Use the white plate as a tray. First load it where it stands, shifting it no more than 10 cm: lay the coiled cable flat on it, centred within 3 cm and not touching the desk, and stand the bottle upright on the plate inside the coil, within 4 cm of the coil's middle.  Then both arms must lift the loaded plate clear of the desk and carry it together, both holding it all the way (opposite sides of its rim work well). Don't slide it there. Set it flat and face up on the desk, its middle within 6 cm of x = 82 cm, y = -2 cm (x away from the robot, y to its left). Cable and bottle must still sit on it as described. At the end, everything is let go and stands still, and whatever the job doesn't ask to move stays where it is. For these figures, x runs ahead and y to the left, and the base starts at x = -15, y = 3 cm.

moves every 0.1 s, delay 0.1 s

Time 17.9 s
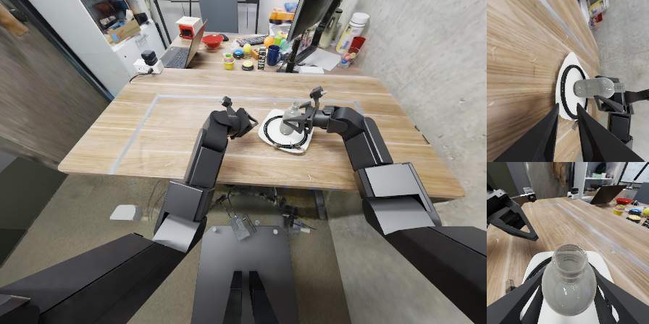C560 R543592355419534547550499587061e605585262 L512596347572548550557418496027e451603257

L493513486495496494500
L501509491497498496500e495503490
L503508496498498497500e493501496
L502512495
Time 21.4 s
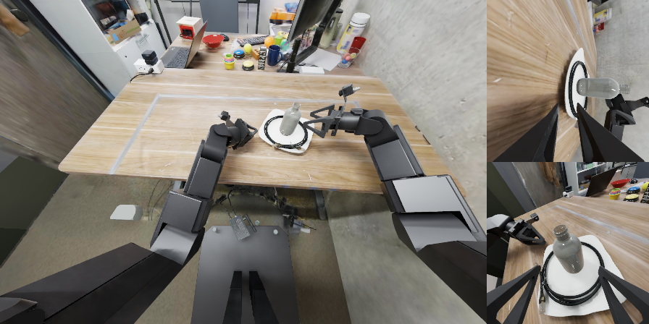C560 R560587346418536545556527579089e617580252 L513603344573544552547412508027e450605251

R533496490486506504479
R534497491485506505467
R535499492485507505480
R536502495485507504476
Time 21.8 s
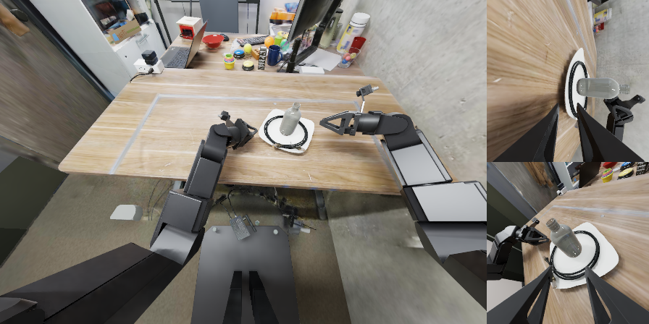C560 R572586342418539543558549565045e624576247 L513603344573544552547412508027e450605251

R536505496484507505488
R535510505484508505494
R533515510483508505500
R522518518483508506500
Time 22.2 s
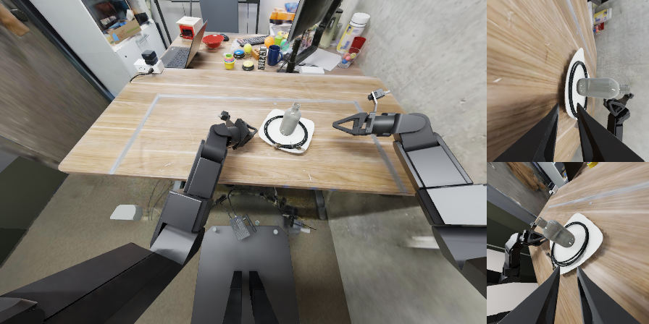C560 R583589341419542540558567547026e627572245 L513603344573544552547412508027e450605251

R511516526485508506500
R500515524486507507500
R492516519488505507500
R492514514490504505500e496497516
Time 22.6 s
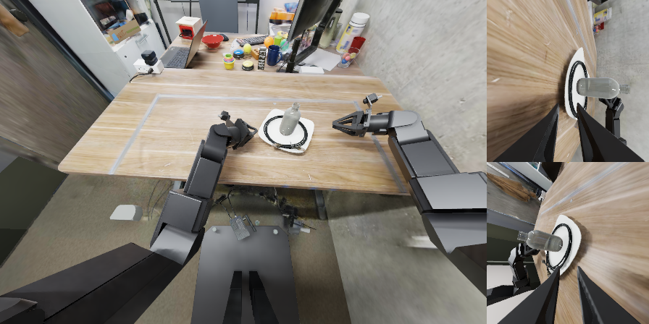C560 R587596348419544539556579525026e625572251 L513603344573544552547412508027e450605251

R498506510494503502500e502492511
R499504506496501500500
R499503507497502501500
R498503507497502501500
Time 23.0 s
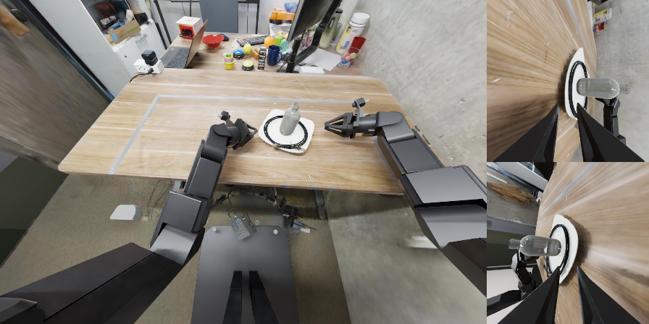C560 R583600351419545537553583516026e623572255 L513603344573544552547412508027e450605251

R497503507498502501500
R495503507498501501500
R496503507497501502500e499496508
R497502507498501501500e500495508
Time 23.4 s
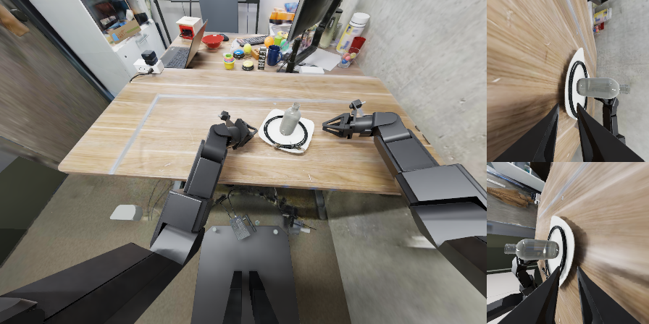C560 R582603352419545537552585511026e622573256 L513603344573544552547412508027e450605251

R500502505
R503499504
R503499503
R502497503
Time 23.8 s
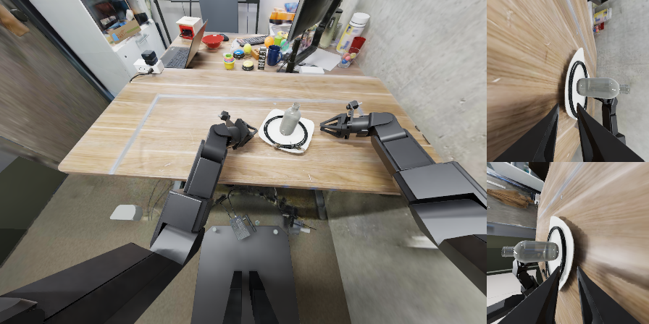C560 R581604353418545537551586510026e622572258 L513603344573544552547412508027e450605251

R502498503
R502497503
R502498503
R502499502
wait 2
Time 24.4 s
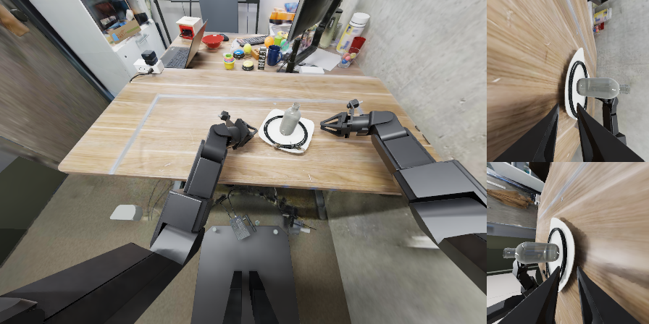C560 R581603354418545537551585510026e622572258 L513603344573544552547412508027e450605251

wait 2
R494505504 L506505504
R489508507 L511509508
R485509508 L515510509
R487506505 L512503508
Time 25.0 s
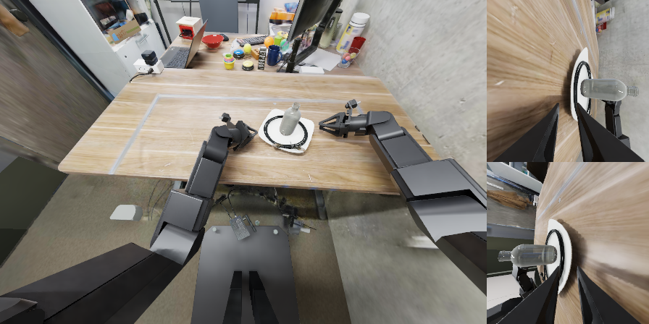C560 R580605356419546538552585509026e621572260 L513608345572546552549413509027e450605252

R491505504 L514497508501500499500e501496511
R493504504 L514493510e499495514
R490504504 L512494509
R489505503 L507495510
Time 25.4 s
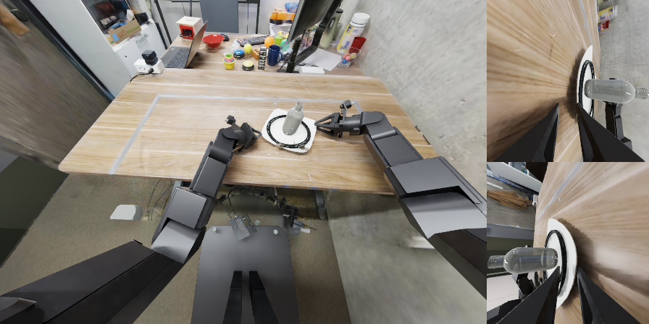C560 R577607357419546537552585509026e619573262 L518610346572546552548413510027e451604253

R490504503 L508497509
R493502502 L507495508
R494502502 L506497508e496496512
R492502502 L508499508e496495512
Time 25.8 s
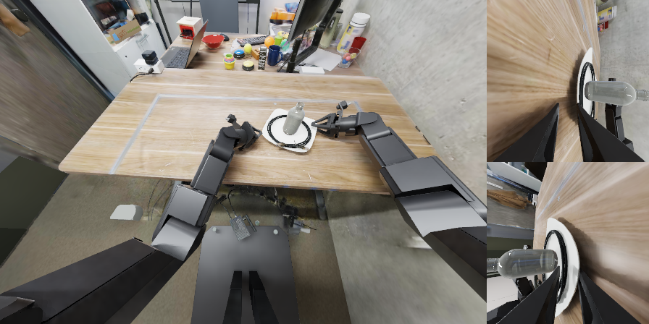C560 R575608358419546537552585509027e617574263 L519610347572545552548413509027e451603255

R492502502 L507498506
R491500501 L502497505
R493499501500499502473 L501497504501500500474
R494498501500499501473 L501497504501500500474
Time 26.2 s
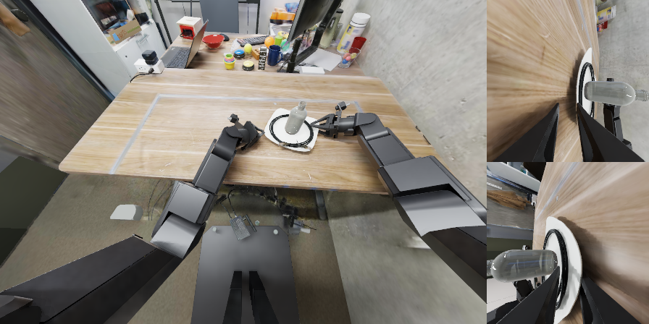C560 R575608359419545538552585509024e617574263 L521610348573545552547412509020e451603257

R495502500499499500481 L501496504501500500487
R498508496498500500483 L500493506e499498506
R499510495498500499484 L500493506
R499510495498500499484 L500494504
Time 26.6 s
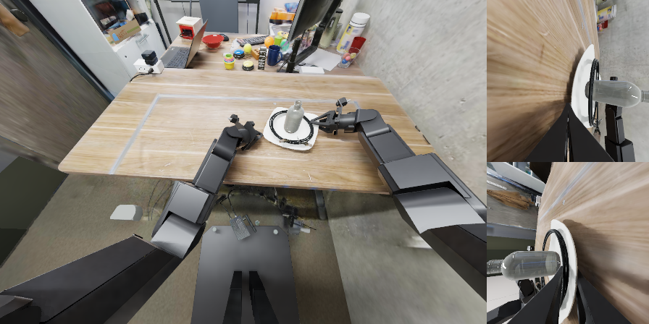C560 R573605360418543538551586511017e617573264 L521610348573545552547412509000e450603257

R499510495 L500494504
R499510495 L500494504
R499510495 L500494504
R499510495 L500494504
R499510495 L500494504
R499510495 L500494504
R499510495 L500496503
R499510495 L500498502
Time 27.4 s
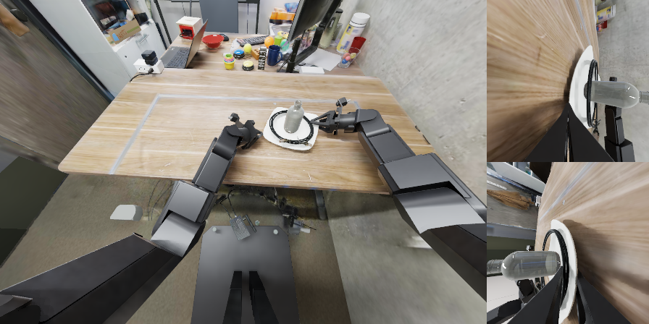C560 R573605360418543538551586511017e617573264 L521609349573545552548412509000e450602258

R499510495
R499510495
R499511495
R499510495
R499510495
R499511495498500500508 L499500499500500500514
R499510495 L498499499500500500506
R499511495497500499514 L497499498500500500513
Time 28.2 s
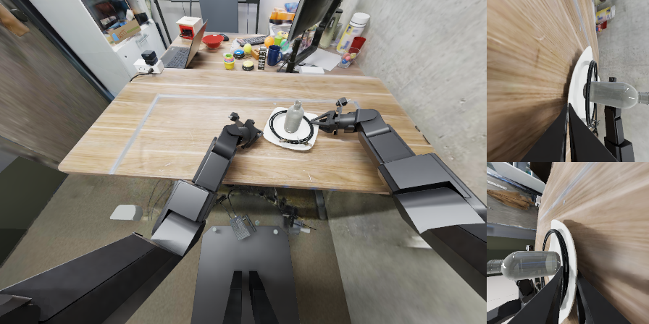C560 R573605360418543538551586512017e617574264 L521609349573545552548412509005e450602258

R499511495 L496499497500500500507
R498505496499500501506 L496499497500500500520
R497498500 L497500496500500500514e490499500
R501496501 L498501496500500500508e490499501
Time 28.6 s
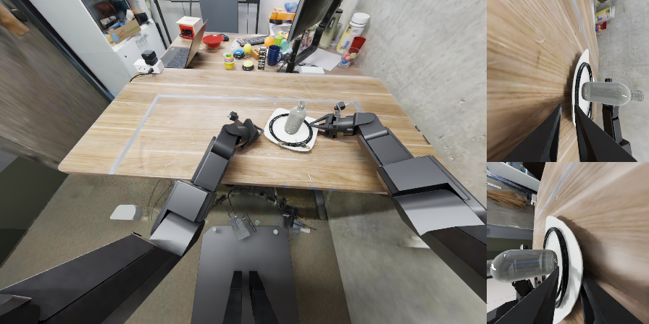C560 R574609359419546537552585508028e617574264 L520608349573544552547412509023e449602258

R505497500 L497502498
R508497500
R511498500 L502498499
R512497501 L502498499
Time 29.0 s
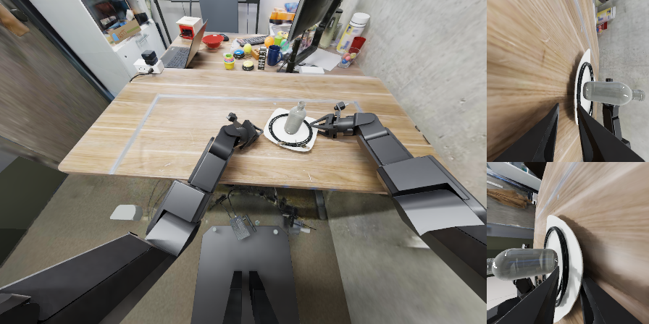C560 R574609358418545536551585509028e617574264 L519609348572545552548413509027e447602258

R513497501 L502499499
R512498501
R511497502
R510496502 Le496499502
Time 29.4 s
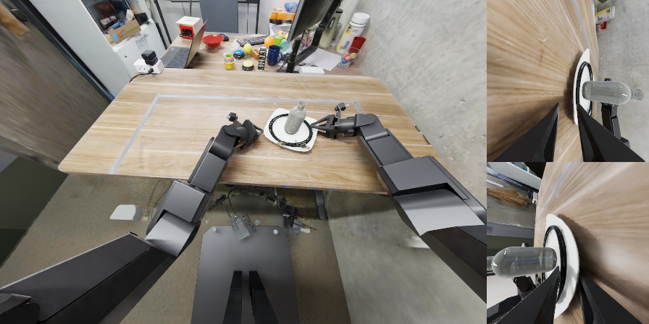C560 R575610358418545535550586509028e617574264 L520608348573545552548413508027e447602258

R509495502 Le496499502
R509495502
R508496502 L496500502
R507496502 L497500501
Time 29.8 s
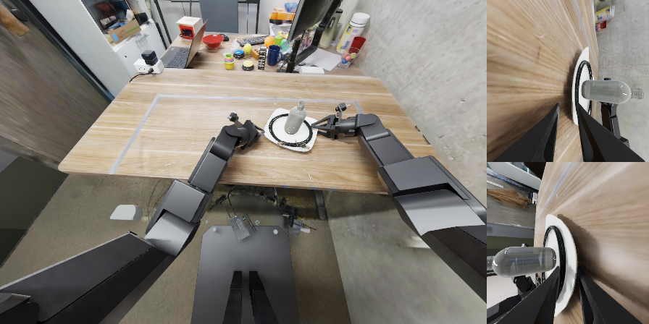C560 R576610358418545536551586509028e617574263 L521608347573544552547412508027e446602259

R503497502 L498500501
R501498501
hold
hold
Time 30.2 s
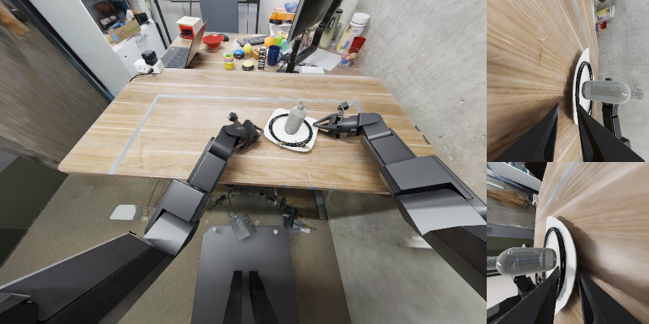C560 R577609358418545536551586509028e617573264 L520608348573545552548413508027e446601259

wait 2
R501500502500499500500 L506499502
R502500504 L511498503
R502500506 L515496503500500499500
R499502504500499500500 L515501502
R498503503 L517503501
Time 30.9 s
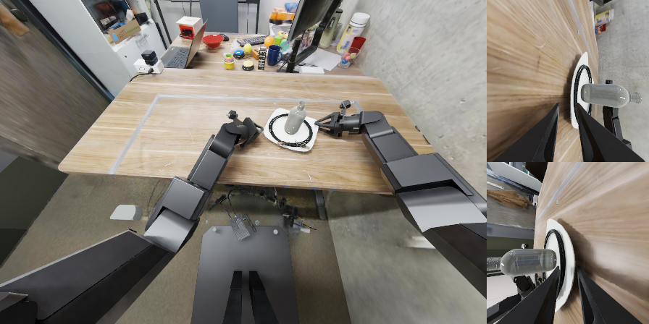C560 R579608359418545536551585510028e617572265 L520607350571545554548413508027e446601261

R498503503 L517503501
R498503503 L515503502
R497503502e500495506 L514502500e502497507
R496503502e500495506 L513502499e501497507
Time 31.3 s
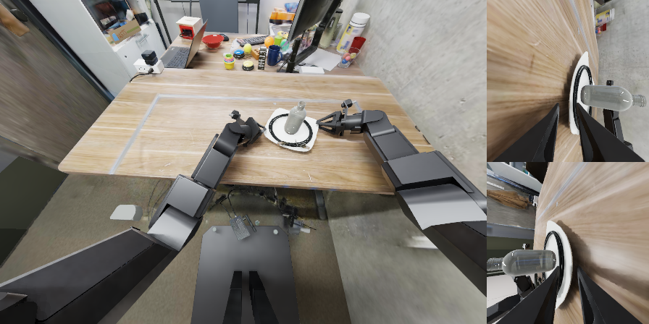C560 R580607361418544537551586510028e617572266 L523608351571544554548413509027e448600262

R496504500 L510503499
R499503500 L505505501
R499503500 L504504500
R498503500499499500472 L504502499499500500473
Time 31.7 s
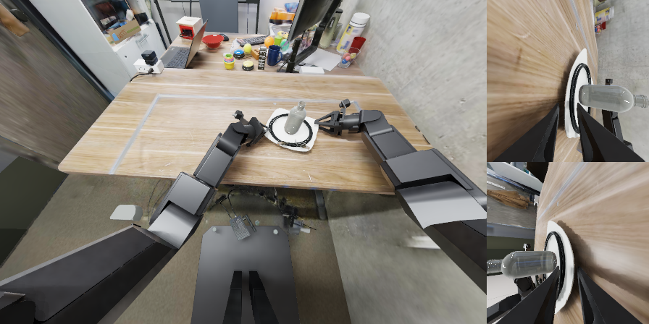C560 R579608361418544536550586510028e617571267 L526608351572544553547412509027e449600264

R498503500499499500472 L504501499499500500473
R498502500500499500487 L505500499500500500487
R497501500 L505499499
R497500500 L503500500
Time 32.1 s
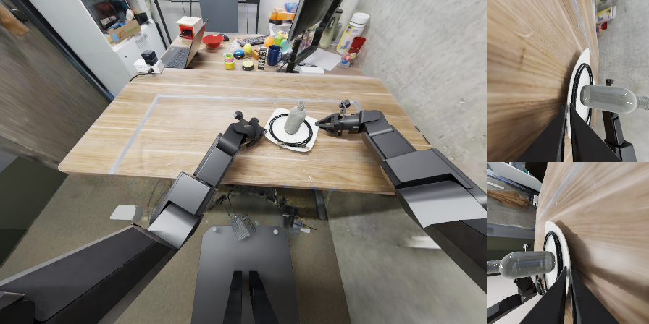C560 R580608361418544536550586509005e617570267 L525609351572545553548413509005e449600264

R497500500
hold
hold
hold
hold
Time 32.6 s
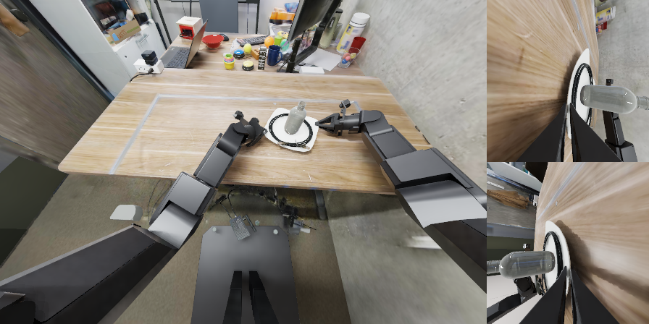C560 R580608361418544536551586510005e617570268 L526609351572545553548413509005e449599264

R500495500 L501495500
R500491500 L501490500
R494478503 L497478504
R489466505502501500496 L493467508501502499496
R479467512504501500496 L484468517503503499496
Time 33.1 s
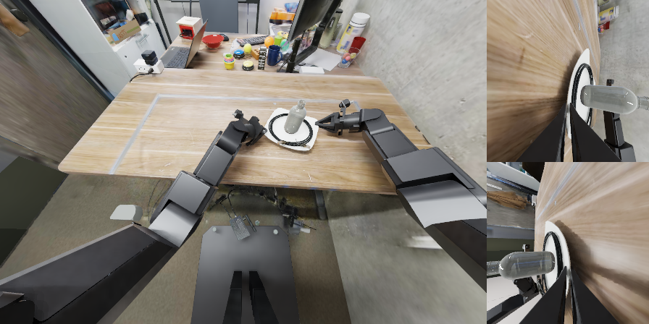C560 R579606361418546535551586506005e618570268 L525606351571547552549414512005e448599266

R469474518505500500496 L474476524504503499496
R470486517502501501496 L473488522
R467495516 L470497522500502500496
R466497516501501501496 L469499523
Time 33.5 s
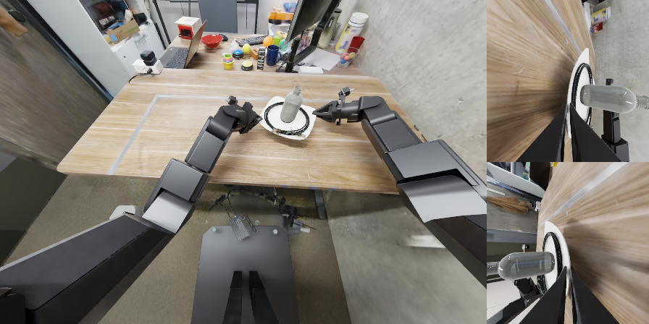C560 R573598367420546539552585506005e617569270 L518598359574545550548413507005e444594272

R467497517 L470498523500502501496
R467496517501501501496 L470497524500502501496
R467497518500502500496 L469499524
R468499516 L471499523499501500496
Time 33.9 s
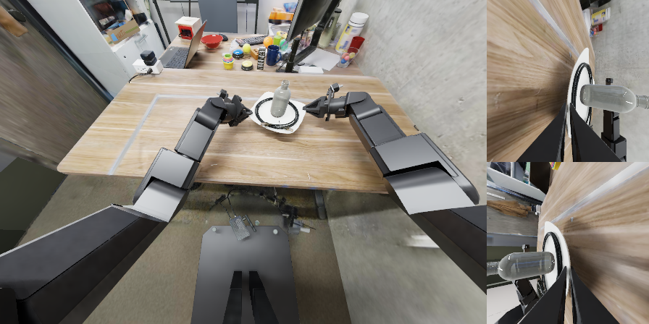C560 R563598374422546542552585505005e611569276 L508598367576545547548413505005e438590277

R466498516501501501496 L470499523500502500496
R468499516 L470500523
R468499515500501502496 L471500521499501500496
R477498509 L480500513
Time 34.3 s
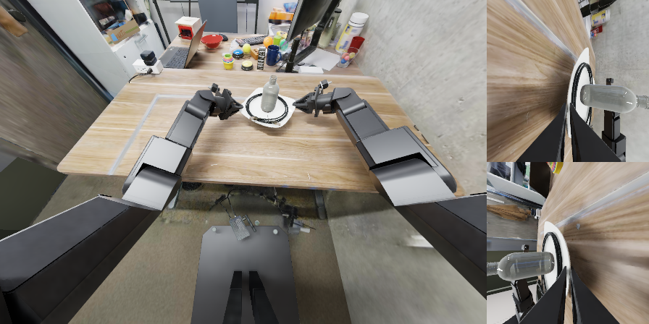C560 R554598380423546545553585503005e605570281 L499598376577545545549413503005e434584282

R480498507 L484499511499501500496
R481497508501500500496 L484500511
R479497509 L483498513
R480496507 L484498510
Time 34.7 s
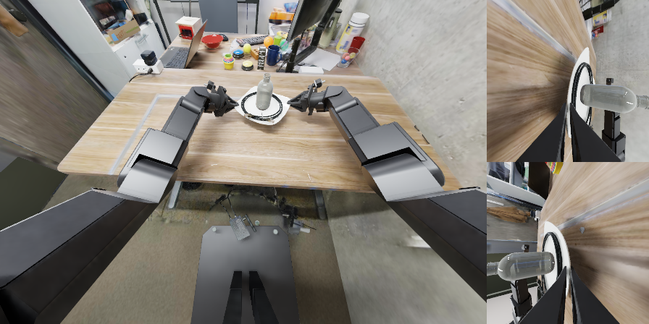C560 R549598383424546546553585502005e601570284 L494598380578545543549413503005e432580285

R483497505 L487498508500500499496
R484498504501500501496 L488498507
R484497504 L488497507
R483496504 L487497507
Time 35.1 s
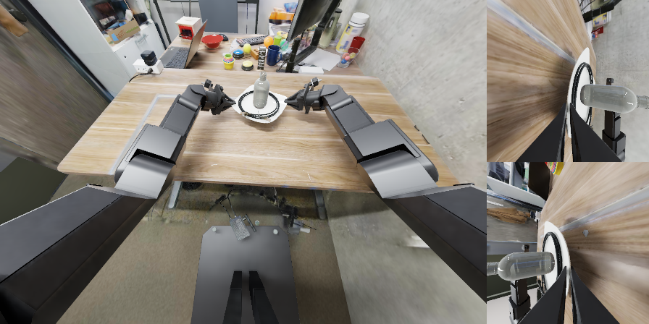C560 R546598385424546547553585502005e599569286 L491599382578545542549413503005e431578287

R483496505 L488497507500500499496
R485496504 L490497506
R488496502 L492496504
R490496501 L494497502
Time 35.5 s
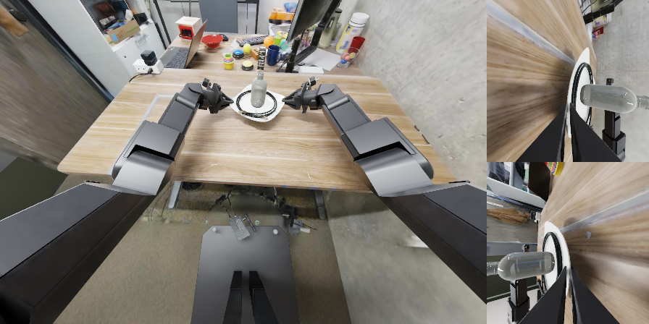C560 R544598387425546547553585501005e597569288 L489599384579545542549413503005e430577288

R490496500 L495496501
R490496500 L494496501
R490496500 L495496501
R491496500 L495497501
R493497500 L498497501
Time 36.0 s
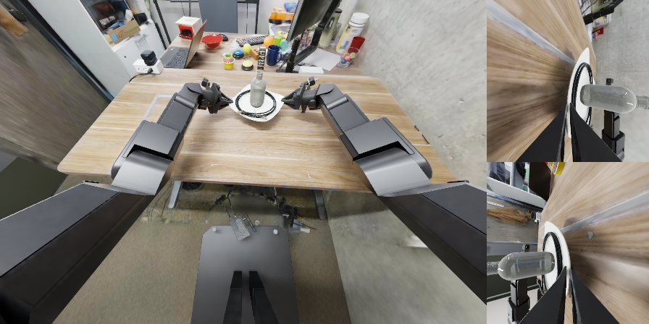C560 R543598387424546547552585501005e597569288 L488599384579545542548413503005e430576288

R495497500 L500497501
R496497500 L500498501
R496498500
R497498499
R497499499
R497499499
R498499499
R498499499
R498499499 B506500500
R498499499 B510499500
R498499499 B515499500
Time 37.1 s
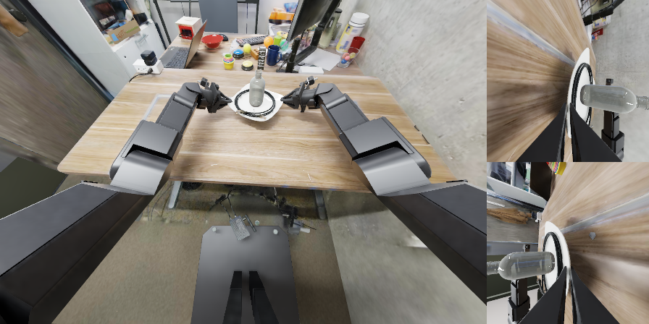C560 R543598387424545547552585502005e596569289 L487598384579545542548412503005e429576289

R498499499 B519499500
R498499499 B520499500
R498499499 B520499500
R498499499 B520499500
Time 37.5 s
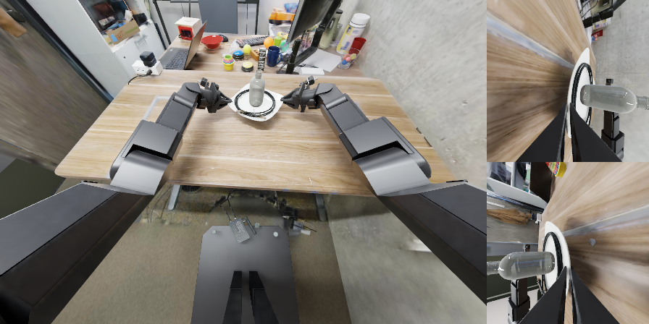C560 R543598386425545548552585501005e595570286 L488599384580545541548412502005e428577289

R498499499 B520499500
R498499499 B520499500
R498499499 B520499500
R498499499 B520499500
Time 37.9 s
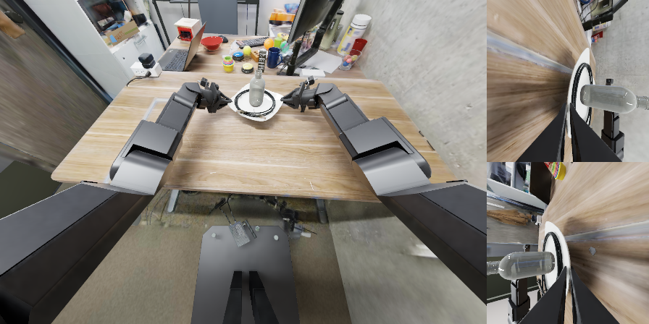C561 R544599386425545548552585502005e597570287 L489599384579545541548412502005e430577288

R498499499 B520499500
R498500499 B520499500
R498500499 B521499500
R498500499 B521499500
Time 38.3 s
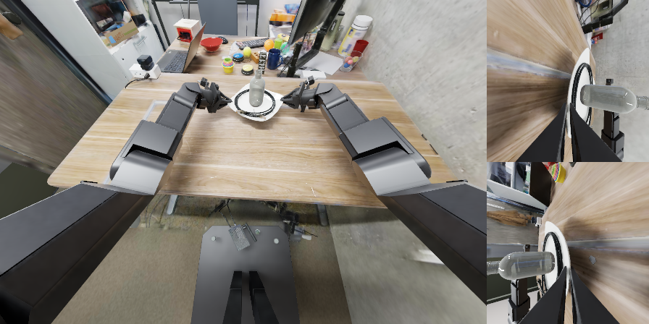C561 R540599386425545548552585502005e593571287 L485600384579545541548412502005e426578289

R498500499 B521499500
R498500499 B520499500
R498500499 B520499500
B520499500
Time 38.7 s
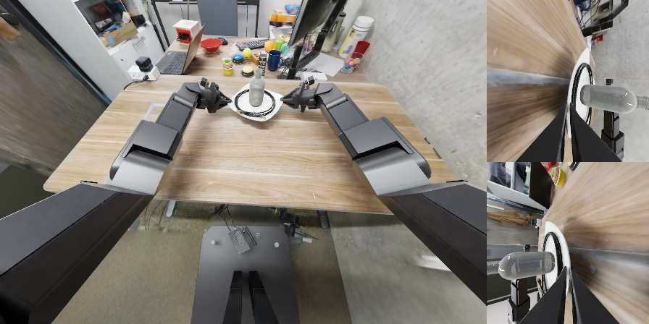C561 R543598384425545549552585501005e595570285 L488599383580545541548412502005e428577288

R498500499 B520499500
R498500499 B520499500
B520499500
B520499500
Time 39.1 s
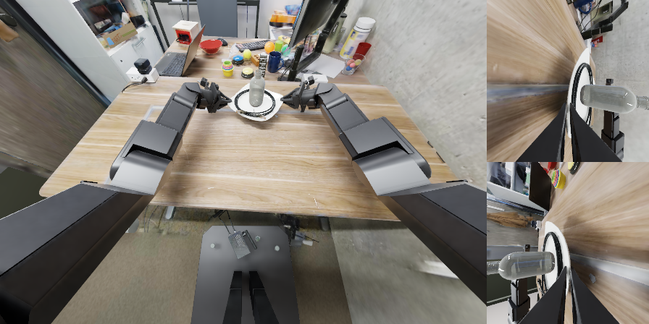C560 R543597387425545548552585501005e595569287 L487598385579545541548412502005e428576290

B520499500
R498500499 B520499500
B520499500
B520499500
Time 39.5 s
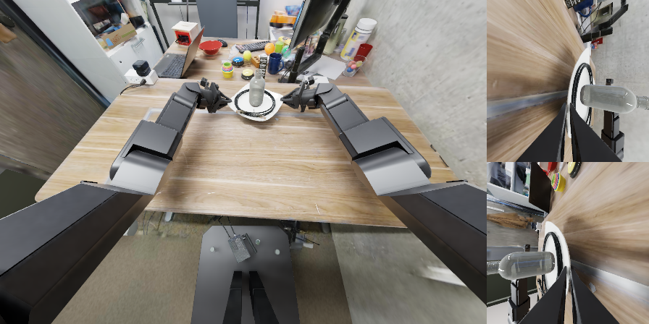C562 R545601384424545547552585502005e599573286 L490602382579545542548412503005e432580286

R498500499 B520499500
B516499500
B511499500
B506499500
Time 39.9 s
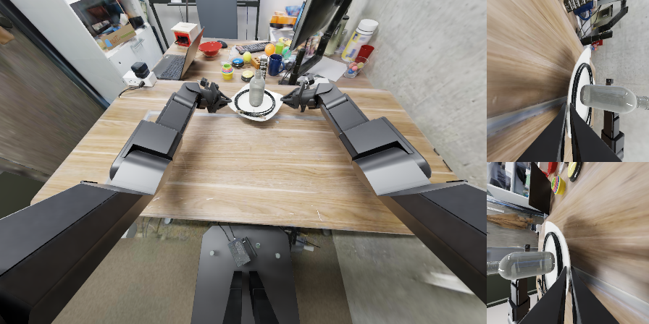C561 R541601388425545549552585501005e593573288 L485602387580545541548412502005e426580292

hold
hold
hold
R498504499 L501504500
R498508499 L501508500
